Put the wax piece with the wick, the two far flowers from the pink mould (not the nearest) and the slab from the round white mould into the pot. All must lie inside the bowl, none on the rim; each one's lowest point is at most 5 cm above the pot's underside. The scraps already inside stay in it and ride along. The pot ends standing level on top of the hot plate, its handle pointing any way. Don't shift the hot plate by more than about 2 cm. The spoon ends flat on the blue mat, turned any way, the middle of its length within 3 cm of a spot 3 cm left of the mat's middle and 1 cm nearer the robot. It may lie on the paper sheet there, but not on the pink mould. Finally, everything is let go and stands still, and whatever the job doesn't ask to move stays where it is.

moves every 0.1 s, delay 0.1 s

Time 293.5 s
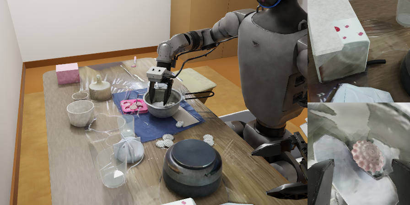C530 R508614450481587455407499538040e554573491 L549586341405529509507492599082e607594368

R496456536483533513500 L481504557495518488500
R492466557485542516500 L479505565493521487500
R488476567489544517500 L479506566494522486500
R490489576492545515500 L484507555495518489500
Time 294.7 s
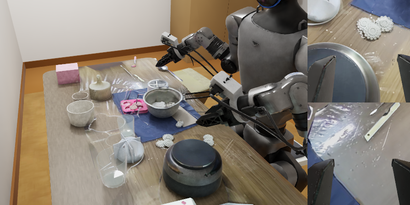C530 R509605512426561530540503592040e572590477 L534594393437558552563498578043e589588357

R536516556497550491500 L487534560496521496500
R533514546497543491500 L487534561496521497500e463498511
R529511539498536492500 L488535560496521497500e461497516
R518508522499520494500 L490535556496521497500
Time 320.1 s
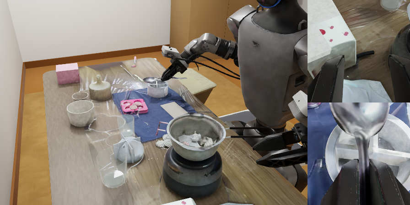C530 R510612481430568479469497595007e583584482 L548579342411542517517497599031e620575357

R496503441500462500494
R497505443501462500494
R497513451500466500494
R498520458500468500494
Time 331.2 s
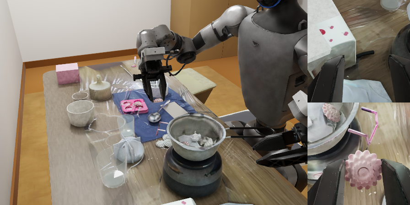C530 R510582393521559422404499474024e526571457 L548579342411542517517497599031e620575357

R548499453515484506490
R544513462519487507490
R538524468520489507490
R523536480517493506490
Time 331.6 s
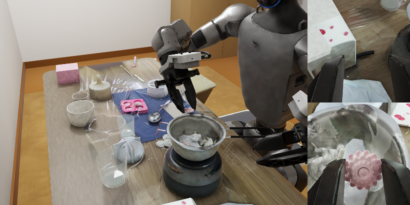C530 R525582378530571436410498456024e524566443 L548579342411542517517497599031e620575357

R513539488513494506490
R504537496508496504490
R502533497505497503490
R500520499502498502490
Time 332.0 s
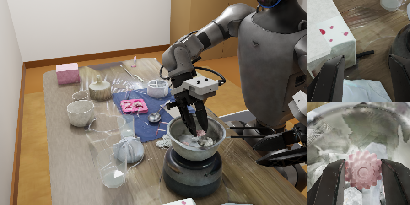C530 R530595374530581450413501450024e526566436 L548579342411542517517497599031e620575357

R501509498
R501503498500499502517
R501502498500500501517
R502502499500500501514
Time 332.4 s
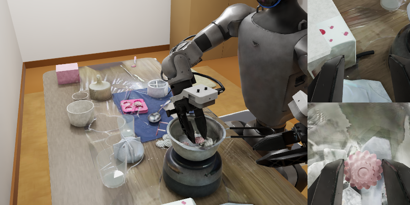C530 R530597374530582451414500449038e527568436 L548579342411542517517497599031e620575357

R502502499
R502501498
R501501498
R501501499
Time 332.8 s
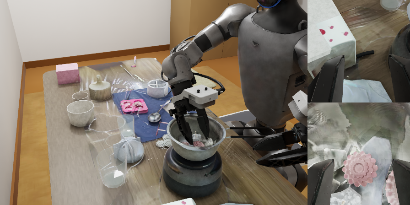C530 R530597374529582450414500449040e527568436 L548579342411542517517497599031e620575357

R501501499
R502501498
R502501498
R501501499
R502501499
R502501498
R502501499
R501501499
R501501499
R501501499
R501501499
R501501498
R502501499
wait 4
R500489501499500499500
R499478502498501498500
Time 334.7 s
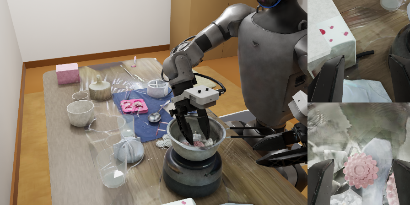C530 R530597374529582450414500449040e526567437 L548579342411542517517497599031e620575357

R496462507496502497500
R494454512494503496500
R493459516493503496500
R493468517494502495500
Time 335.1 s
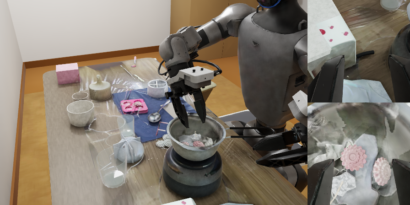C530 R526584378528579445411499454040e524564439 L548579342411542517517497599031e620575357

R496481511496500497500
R499491504498500497500
R502497500
R501498500
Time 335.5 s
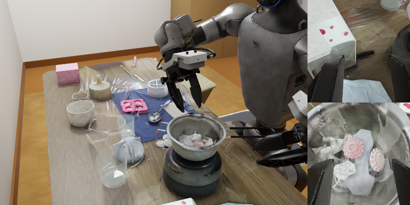C530 R525580381529576442411499454040e522562443 L548579342411542517517497599031e620575357

R502499500
R502498500
R501498500
R501498500
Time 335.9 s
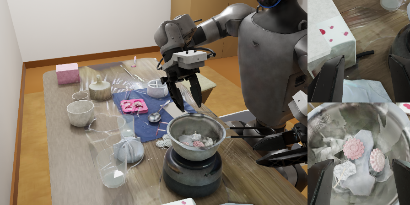C530 R525580381529576442411499455040e522562443 L548579342411542517517497599031e620575357

hold
hold
hold
hold
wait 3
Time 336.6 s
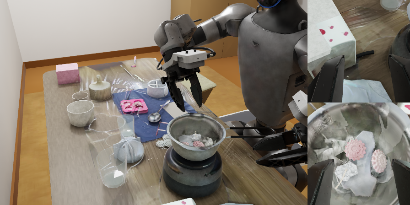C530 R525580381530576442411500454040e522562443 L548579342411542517517497599031e620575357

hold
hold
hold
hold
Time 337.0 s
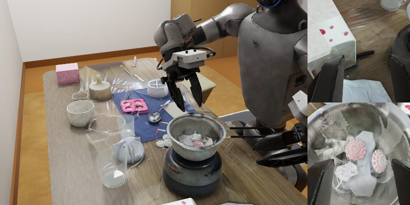C530 R525580381530576442411500454040e522562443 L548579342411542517517497599031e620575357

hold
hold
hold
hold
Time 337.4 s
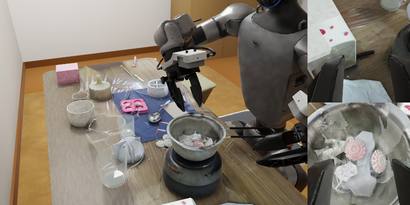C530 R525580381530576442411500454040e522562443 L548579342411542517517497599031e620575357

hold
hold
hold
hold
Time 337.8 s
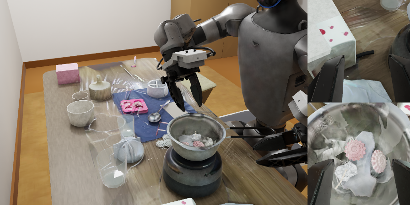C530 R525580381530576442411500454040e522562443 L548579342411542517517497599031e620575357

done
